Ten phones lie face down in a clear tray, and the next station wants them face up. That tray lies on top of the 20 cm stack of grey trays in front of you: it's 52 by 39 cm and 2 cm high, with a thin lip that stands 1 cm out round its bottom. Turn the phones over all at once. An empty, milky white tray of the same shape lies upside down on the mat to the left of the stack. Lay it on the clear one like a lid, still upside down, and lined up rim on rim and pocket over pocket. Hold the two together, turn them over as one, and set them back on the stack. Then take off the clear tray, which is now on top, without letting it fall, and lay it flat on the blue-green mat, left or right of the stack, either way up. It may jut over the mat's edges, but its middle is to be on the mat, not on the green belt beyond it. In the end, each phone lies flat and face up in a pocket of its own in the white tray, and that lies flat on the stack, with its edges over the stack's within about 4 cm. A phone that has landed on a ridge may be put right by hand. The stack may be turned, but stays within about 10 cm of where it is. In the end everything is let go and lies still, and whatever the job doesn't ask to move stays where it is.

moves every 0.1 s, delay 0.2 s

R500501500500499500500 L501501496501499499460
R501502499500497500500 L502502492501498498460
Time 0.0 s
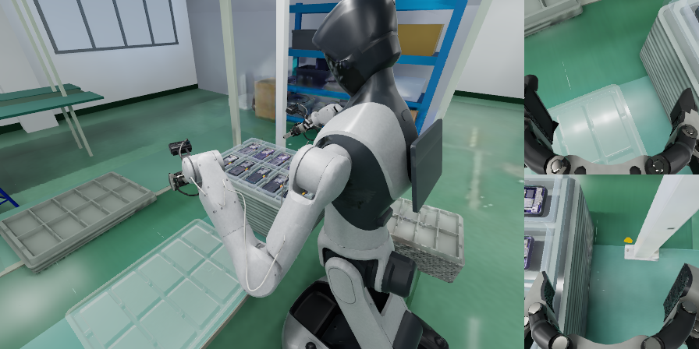C533 R536625547433559545556500583121e642636511 L436622437456560567584501554121e506631346

R502504498500494500500e519488505 L505503483503495496460e513494478
R503506498500491500500e525485506 L507504476505493495460e520494472
R507509500501488498500 L508508468504491495460
R507511499500486499500 L509508466505490494460
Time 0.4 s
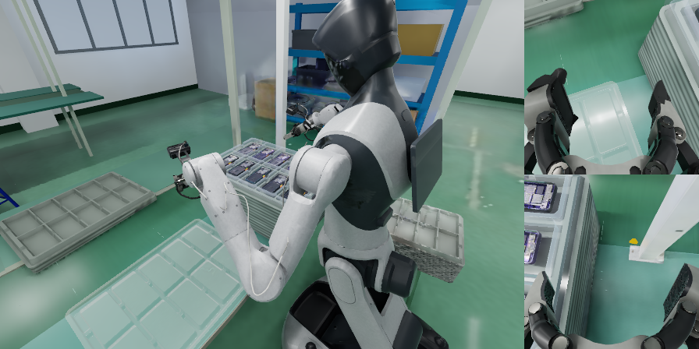C533 R536626545428558538547500588121e646634511 L438623431455559567581494559064e511632342

R507511498499485500500 L510508466506490493470e534501482
R508512498499484499500e520490497 L509508466506490493483e534497480
R508512498500483499500e518488500 L509509465505491493494
R508513499500483499500 L510508465506490493500
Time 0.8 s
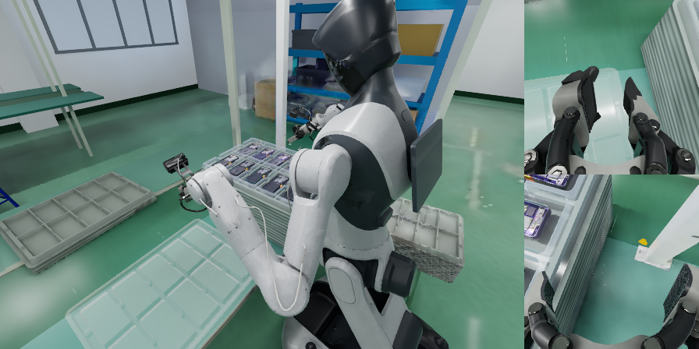C533 R538630543421558520525501597121e653631510 L441626418451557566571482568020e524633336

R506512498500485499500 L510508465506490493500
R505510498500487499500 L510508466506490493500e537495490
R501507495500490500500 L510508466506490493500e537492489
R499506494499493500500 L511510465505490493500
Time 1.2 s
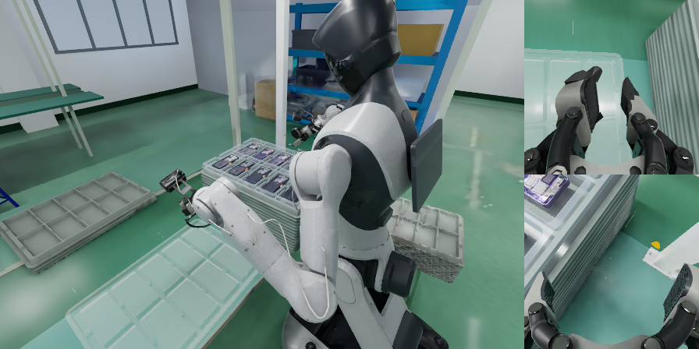C533 R540634540419559501501500600121e657628510 L445628405448556564559469575019e538634334

R494503490499496500500 L511510466506490493500
R492501489 L511510467507490493500
R491500487 L511510466507489493500e535492500
R490500486 L512510466507489493500e534488498
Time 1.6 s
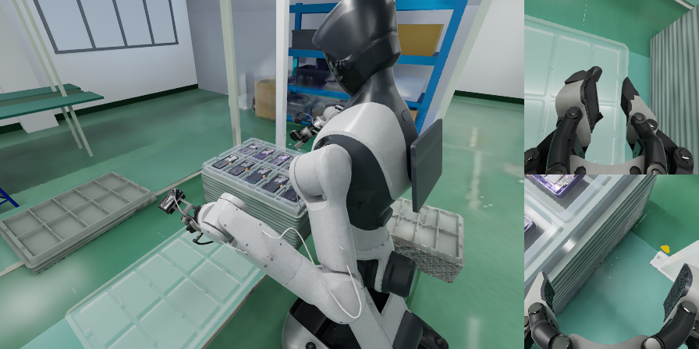C533 R538636538419559496495501600121e656628511 L450632392445556562545457578019e552632333

R490500487 L513512465506490492500
R490500487 L512512466507490492500
R491500486 L512512467507489493500
R493501487 L513513467508489493500e529488504
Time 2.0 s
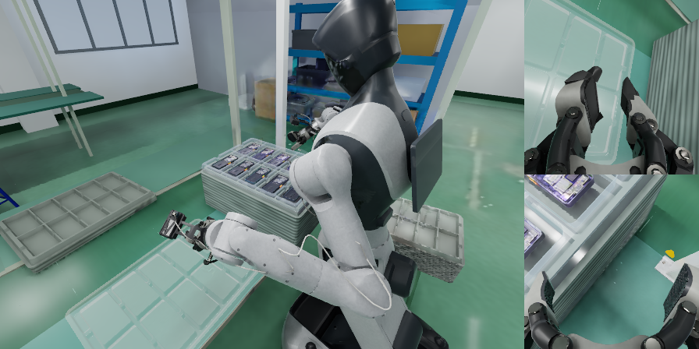C533 R535636534419559497496500600121e655629511 L454636379442555560529445578019e565629335

R497497492 L514514468508490493500e528485502
R500494496 L515516467507490492500
R501484500 L515515469508489493500
R501475504500501500500 L515515469509489493500
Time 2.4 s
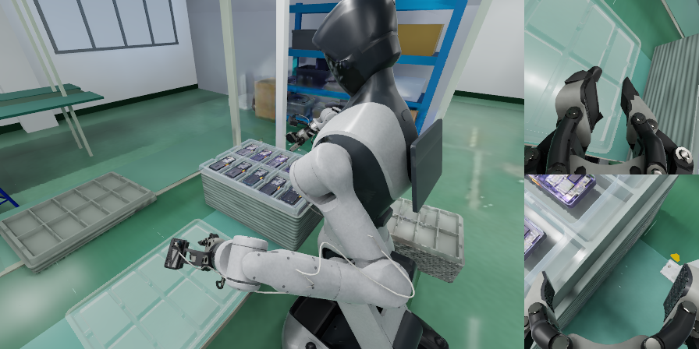C533 R533635531419559495495501600121e653629512 L460641367439554558512434574019e575626338

R495467500500503502500 L515515472508490493500e520484501
R489465493499505503500 L514514475507491494500e519481497
R489471489498504503500 L513513482505494495500
R488471488498503504500e490489514 L512512483506494495500
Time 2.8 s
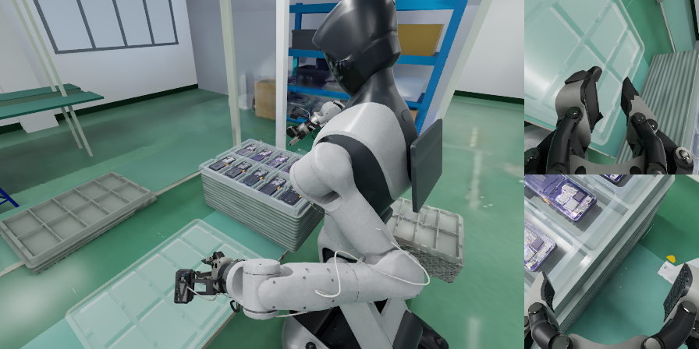C533 R532624531419558498500503600121e650627516 L466646356436552556496425566019e582623341

R486469488498504504500e489486517 L512512483507494495500
R487469489499504503500 L511513481506493496500e511485497
R487468487498504503500 L511513482506493496500e512482495
R485467486498505503500 L514516482506494494500
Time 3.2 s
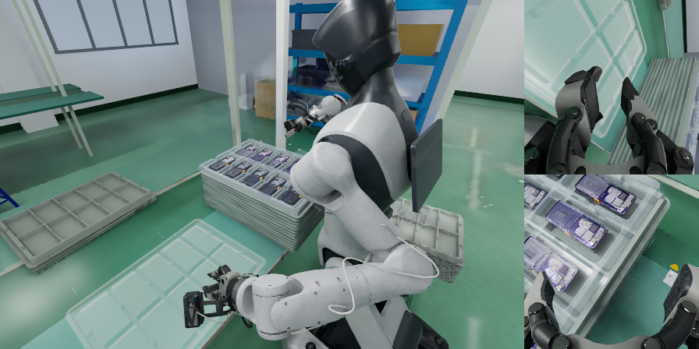C533 R527613526416554501506507600121e644624521 L469650350433551555487420558019e586619341

R485467486499504503500e480482518 L512515483506494495500
R485466486498504504500e482477519 L512516483507493496500
R487466489499505504500 L512518483508492495500e507489497
R489472490499503503500 L510515486507494496500e505486493
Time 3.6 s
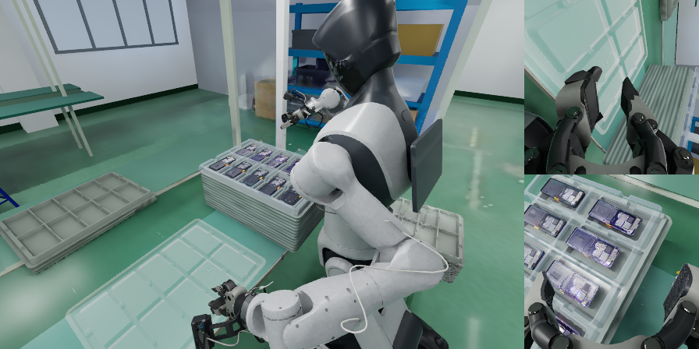C533 R521601522414551506514512598121e634620527 L474656343432550553477416550019e589615341

R489475489499502503500 L512520485507495495500
R489475490498504502500e485476513 L511525483508493495500
R493483492e496476512 L507518489505495497500
R497490498 L503517497505497499500
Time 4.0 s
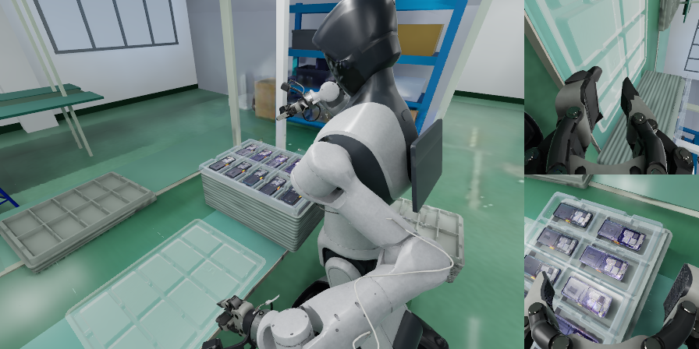C533 R517591517413548509518516597121e627614531 L479664337430549552468413538019e590613340

R498495500500501501500 L501520499505497500500e496502497
R498495499 L502522499505497499500e495502496
R498497499e505488504 L502514499503499499500
Re508486505 L501511499
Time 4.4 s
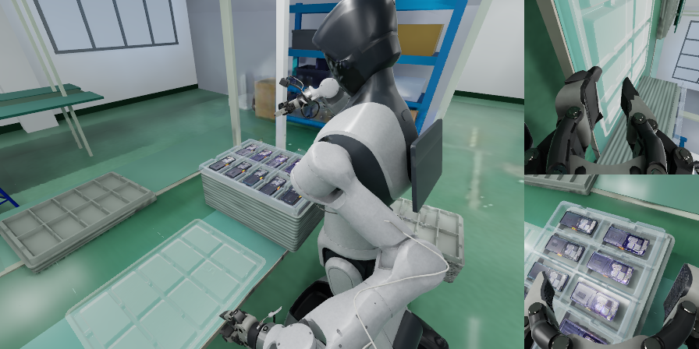C533 R516587516412547510519516597121e626609534 L480671335428546552465411531019e589615341

R501501503 L499510501502500500500
R501500502 L500511501
L499509501502499500500
L500508501
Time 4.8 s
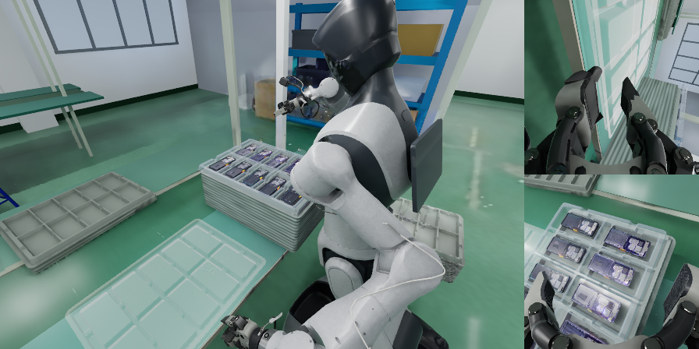C533 R516587516412547510519516597121e628606535 L480675335428545552465411529019e588616340

Re504493502 L500507501
Re505492502 L500507501501500500500
L500507501
L500506501502500500500
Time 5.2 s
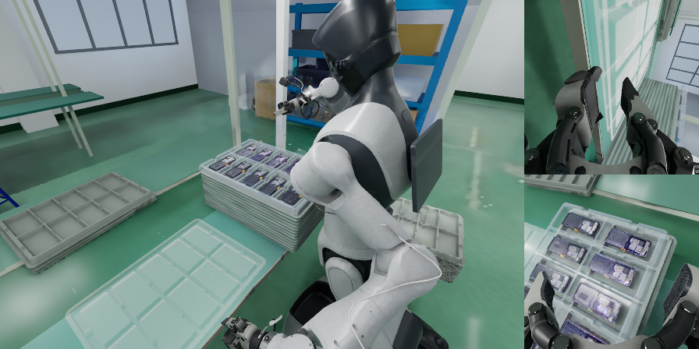C533 R516587516412547510519516597121e628605535 L480677335427544552465410527019e587617340

L500504501e499498496
Le500497496
hold
hold
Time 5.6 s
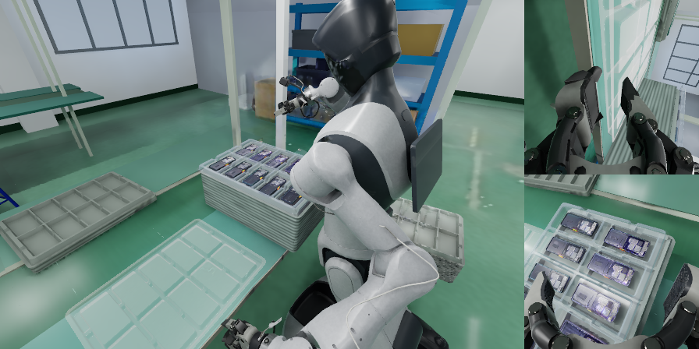C533 R516587516412547510519516597121e629604535 L479679336427543553465410526019e586618340

hold
hold
L497502502
L493504505
L486507510
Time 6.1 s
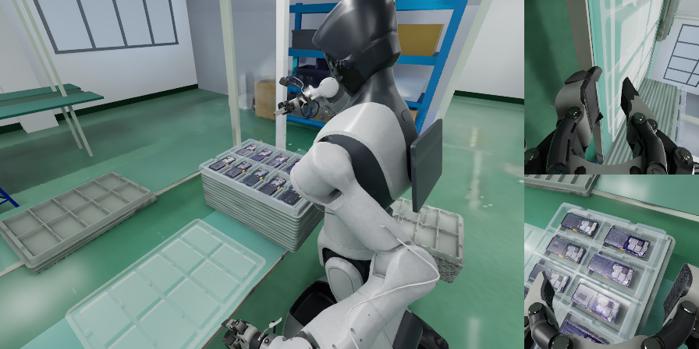C533 R516587516412547510519516597121e629604535 L479679336427543553465410526019e585618340

L481509514
L481508515
L484507513500500500500
L487505510
